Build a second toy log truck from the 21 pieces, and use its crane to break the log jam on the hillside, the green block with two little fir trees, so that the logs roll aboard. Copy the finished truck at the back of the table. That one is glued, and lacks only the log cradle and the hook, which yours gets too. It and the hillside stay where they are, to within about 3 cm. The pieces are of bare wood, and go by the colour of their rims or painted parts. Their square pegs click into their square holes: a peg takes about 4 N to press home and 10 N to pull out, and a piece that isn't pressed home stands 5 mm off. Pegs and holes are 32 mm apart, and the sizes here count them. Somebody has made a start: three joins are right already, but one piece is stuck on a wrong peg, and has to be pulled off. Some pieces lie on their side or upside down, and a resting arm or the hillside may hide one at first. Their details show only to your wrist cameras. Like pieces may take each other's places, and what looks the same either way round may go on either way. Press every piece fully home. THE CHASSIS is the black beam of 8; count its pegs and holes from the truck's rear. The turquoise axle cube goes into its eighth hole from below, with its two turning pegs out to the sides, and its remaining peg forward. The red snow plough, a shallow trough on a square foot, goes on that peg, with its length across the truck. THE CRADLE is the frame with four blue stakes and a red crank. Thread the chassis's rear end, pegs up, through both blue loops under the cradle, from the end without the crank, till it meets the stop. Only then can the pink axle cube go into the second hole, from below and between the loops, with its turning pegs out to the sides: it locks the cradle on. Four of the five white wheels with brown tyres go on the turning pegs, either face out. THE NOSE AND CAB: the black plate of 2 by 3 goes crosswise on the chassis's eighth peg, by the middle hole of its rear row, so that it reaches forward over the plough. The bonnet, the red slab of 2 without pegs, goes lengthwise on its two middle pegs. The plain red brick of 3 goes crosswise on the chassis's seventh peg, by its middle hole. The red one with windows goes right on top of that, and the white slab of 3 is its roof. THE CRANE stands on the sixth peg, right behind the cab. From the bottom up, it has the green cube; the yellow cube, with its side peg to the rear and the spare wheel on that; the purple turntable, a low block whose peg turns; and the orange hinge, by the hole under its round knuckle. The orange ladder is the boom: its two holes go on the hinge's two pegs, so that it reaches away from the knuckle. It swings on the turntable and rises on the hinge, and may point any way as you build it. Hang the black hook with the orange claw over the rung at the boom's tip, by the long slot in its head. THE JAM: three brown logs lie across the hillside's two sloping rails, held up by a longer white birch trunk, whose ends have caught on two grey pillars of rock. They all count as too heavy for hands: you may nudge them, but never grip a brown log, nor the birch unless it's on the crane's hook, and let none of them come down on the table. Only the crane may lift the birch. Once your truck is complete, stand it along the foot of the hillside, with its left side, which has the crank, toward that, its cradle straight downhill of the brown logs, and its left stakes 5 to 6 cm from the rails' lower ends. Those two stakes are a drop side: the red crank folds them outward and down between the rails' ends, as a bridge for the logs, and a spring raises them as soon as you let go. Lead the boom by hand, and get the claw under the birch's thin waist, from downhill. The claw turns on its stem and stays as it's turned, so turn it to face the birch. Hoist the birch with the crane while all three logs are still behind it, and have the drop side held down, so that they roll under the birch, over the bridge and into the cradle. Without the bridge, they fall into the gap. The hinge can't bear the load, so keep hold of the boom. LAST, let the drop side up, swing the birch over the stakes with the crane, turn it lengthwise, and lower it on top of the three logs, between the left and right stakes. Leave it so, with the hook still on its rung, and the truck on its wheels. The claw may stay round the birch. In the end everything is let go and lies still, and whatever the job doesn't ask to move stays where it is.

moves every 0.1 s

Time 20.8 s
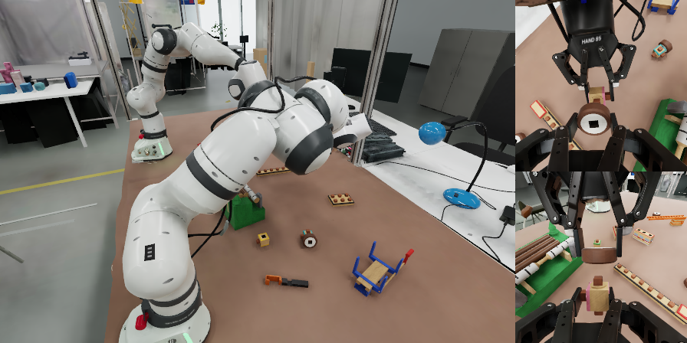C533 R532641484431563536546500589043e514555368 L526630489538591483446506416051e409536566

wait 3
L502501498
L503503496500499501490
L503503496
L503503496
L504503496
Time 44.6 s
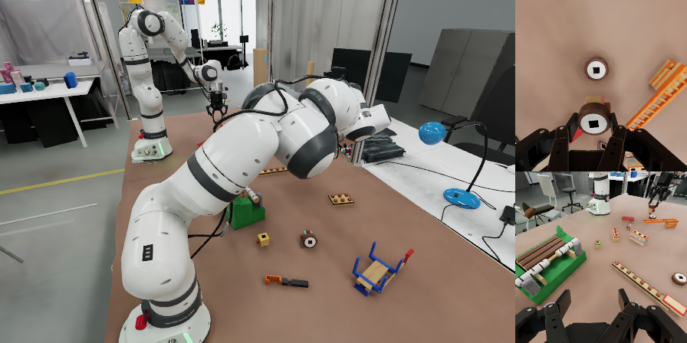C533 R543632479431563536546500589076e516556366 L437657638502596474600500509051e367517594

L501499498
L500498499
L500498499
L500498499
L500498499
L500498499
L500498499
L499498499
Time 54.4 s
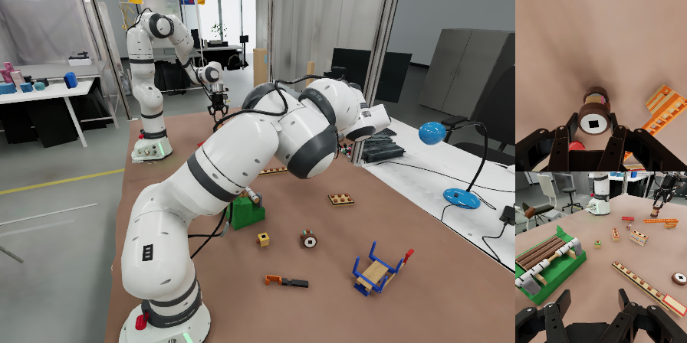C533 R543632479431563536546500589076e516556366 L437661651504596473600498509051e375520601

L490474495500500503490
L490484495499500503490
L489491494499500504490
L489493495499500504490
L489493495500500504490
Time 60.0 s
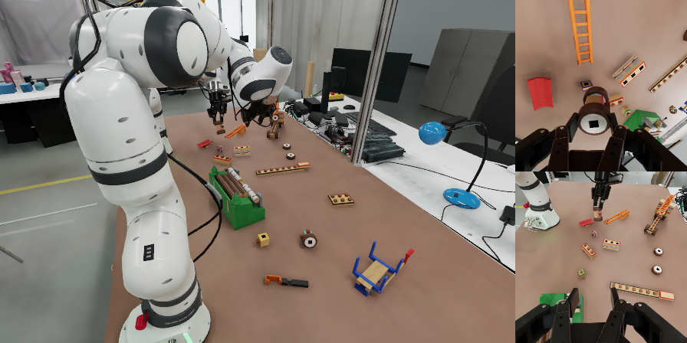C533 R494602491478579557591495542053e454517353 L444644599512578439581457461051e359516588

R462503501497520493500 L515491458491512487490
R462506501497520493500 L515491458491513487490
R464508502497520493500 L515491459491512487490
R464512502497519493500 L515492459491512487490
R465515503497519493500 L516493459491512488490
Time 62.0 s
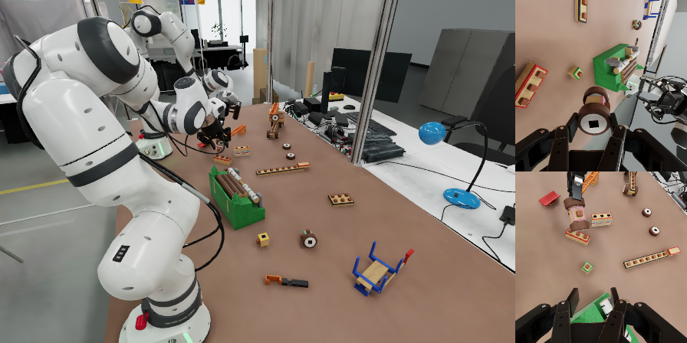C533 R461629494519586547598481495053e423526362 L452636547495550414522416450051e373518587

R498491510503502499500 L523500457489512489490
R498491510503502499500 L523499454488513488490
R497491510503502500500 L522499460489511489490
R497491510503502500500 L523500457488512489490
R497491510503502500500 L523500454488513488490
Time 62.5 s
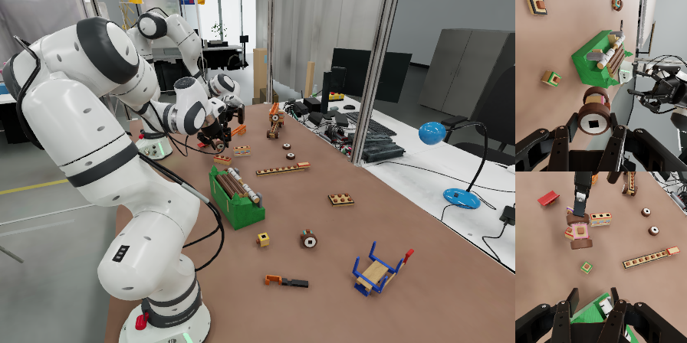C533 R461630494519586547598481494053e422526362 L455635533486543411504410456051e382520586

R497491510503502500500 L522500459489511490490
R496491510503502500500 L523501458489511490490
R497491510503501499500 L522501460489510491490
R498493508 L521501462489509491490
R499494506 L520502466489507492490
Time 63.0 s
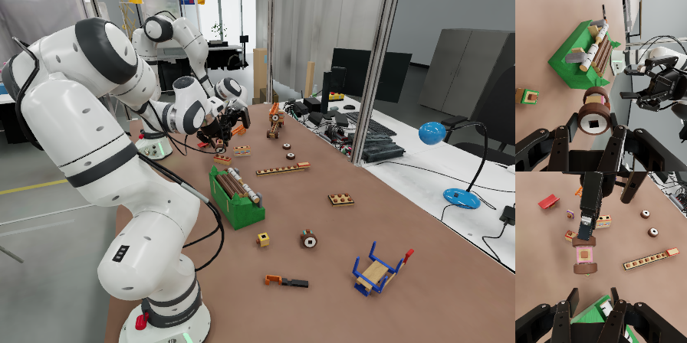C533 R461629495520586548598481493053e422526362 L458635520477538411488408464051e390523584

R499495505 L519502471490506493490
R499495505 L518502475491505495490
R499495505 L517502478492504496490
R499495505 L516502480492503496490
R499495504 L514502482493502496490
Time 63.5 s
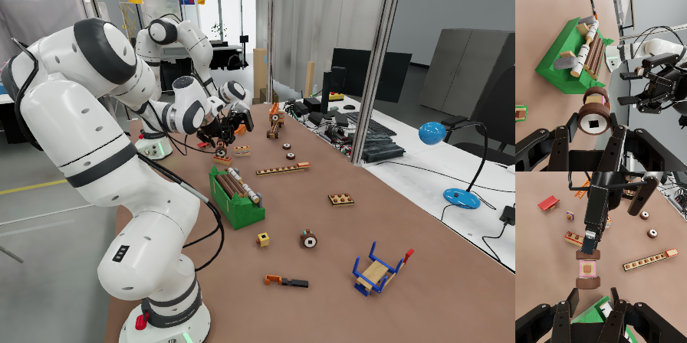C533 R461628496520585548598481493053e421526362 L460636514472535411481407469051e396526583

R499497503 L514502482493502497490
R499498502 L514501482493502497490
L514501483493502497490
L513501485494501498490
L512501488494500498490
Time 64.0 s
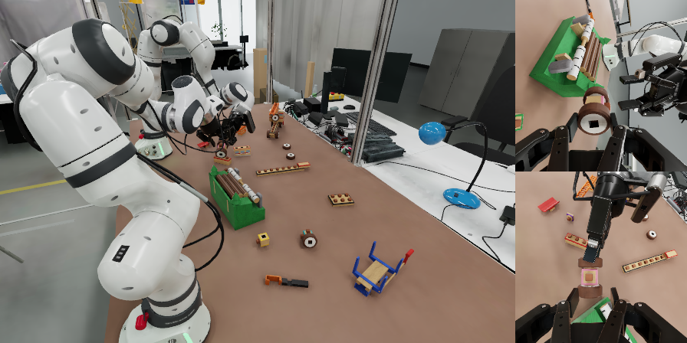C533 R461627496521585549598481492053e420527362 L461636512470534411477407472051e398527583

L511501490495499499490
L511500491495499499490
L511500491495499499490
L511500491495499499490
L510500491495499499490
L510500491495499499490
L510500491495499499490
L510500491495499499490
L510500491495499499490
L509501492496499499490
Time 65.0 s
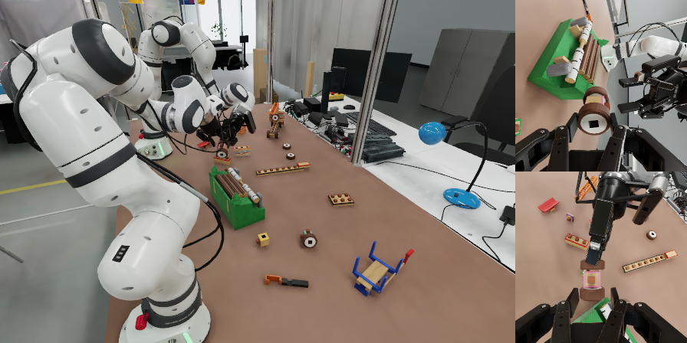C533 R460627497521585549598481492053e420527362 L462636511470533410476407473051e399527583

L507501494497499500490
L504501497
L503499499
L502498500
L502498500
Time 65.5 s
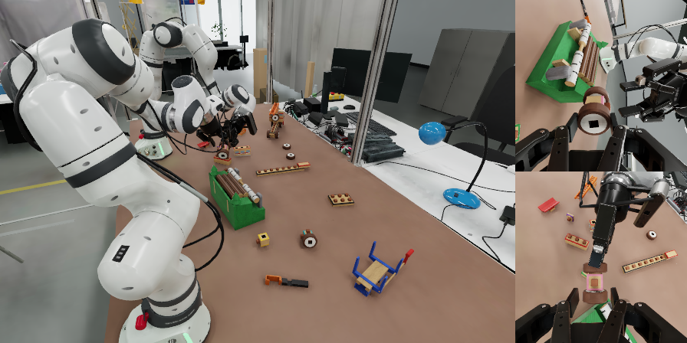C533 R460627497521585549598481492053e420527362 L463636509471531410477406475051e401529583

L501498500
hold
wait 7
R502507504
R503513508
R505519512
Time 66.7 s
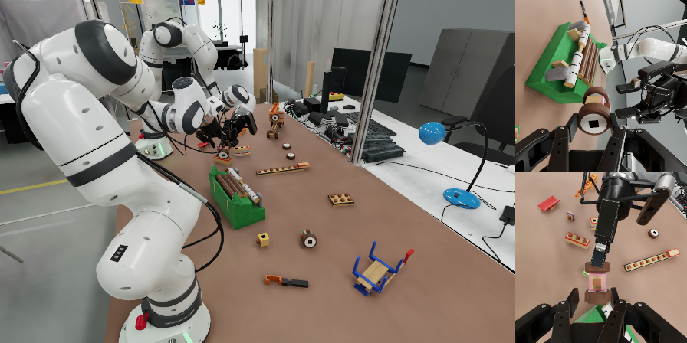C533 R460630497520585548598482492053e421527364 L463636509471531409477406476051e401529583

R507518514
R508513514
R507509514503499498500
R505506514503498498500
R504505513503498498500
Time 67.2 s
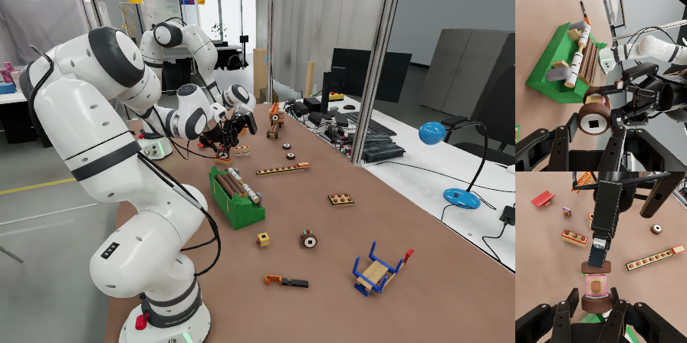C533 R462636500520586547598482490053e421530370 L463636509471531409477406476051e401529583

R504502511503498498500
R502501511503498498500
R502501512503497498500
R501499511503497499500
R501498511503497499500
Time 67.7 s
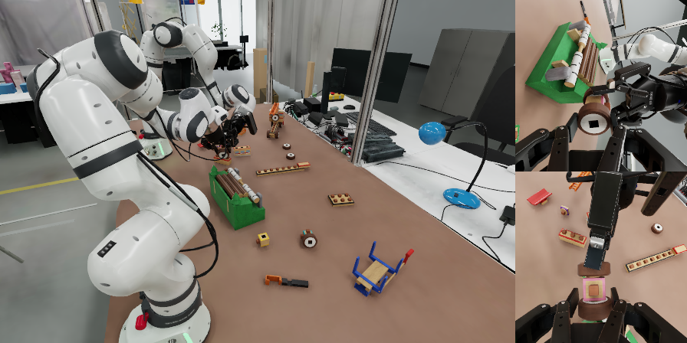C533 R463639501521586547598482490053e421531373 L463636509471530409477406476051e401529583

R500497510503497499500
R500495510503497498500
R500494509503497498500
R500493508503497498500
R500493508503497498500
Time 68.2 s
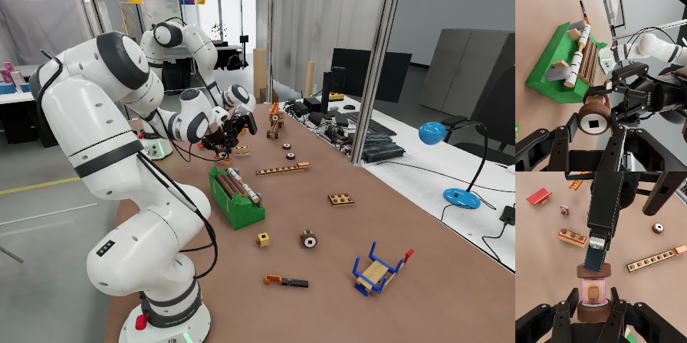C533 R463640502520586547598482490053e421532374 L463636509471530409477406476051e401529583

R500493508503497498500
R500493508503497499500
R500493508503498499500
R500493507503498499500
R500492507503497498500
R500492507503497498500
R500492507503497498500
R500492507503497498500
R500492507503497498500
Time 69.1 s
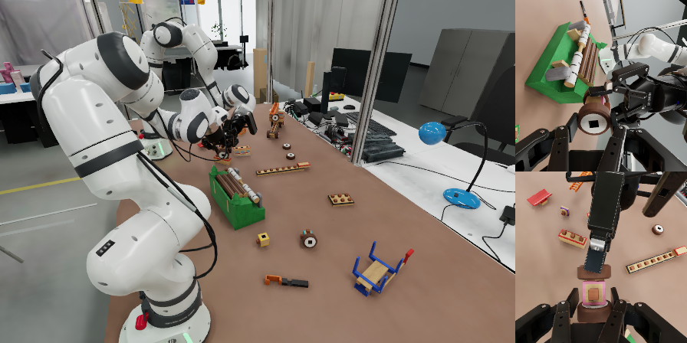C533 R463640502521585548598482491053e421532374 L463636509471531409477406476051e401529583

R499494505503498499500
R500496503
R500498501
hold
hold
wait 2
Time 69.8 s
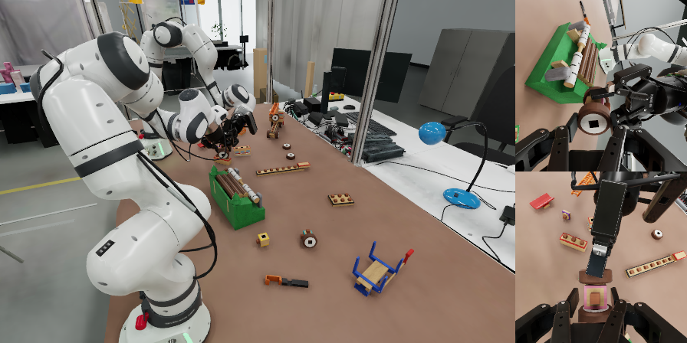C533 R463639504521584550598481492053e421532374 L463636509471531409477406476051e401529583

R501499500500500501460
R500499499500500501460
R500499500500500501460
R499499500500500501460
R499499499500500500468
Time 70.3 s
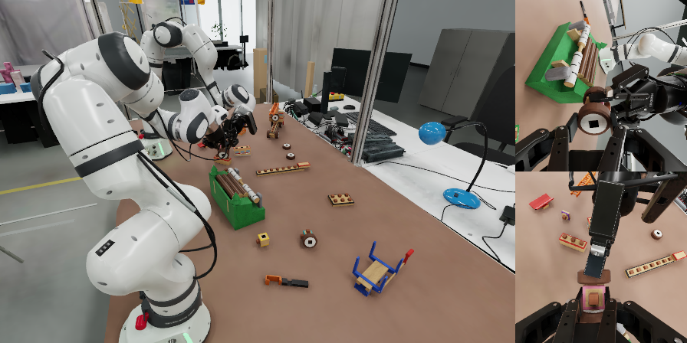C533 R463639504521584550598481491032e421532374 L463636509471531409477406476051e401529583

R499499499500499500469
R499499499500499500469
hold
hold
hold
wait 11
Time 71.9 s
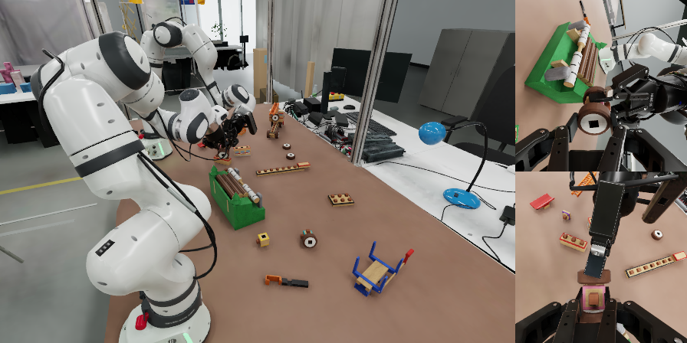C533 R463639503521584550598481492032e422532374 L463636509471530409477406476051e401529583

hold
hold
hold
R505490498499503501490 L501501501500500500532
R509480496499506502490 L501501501500500500532
R522474491498513505490 L501501501500500500532
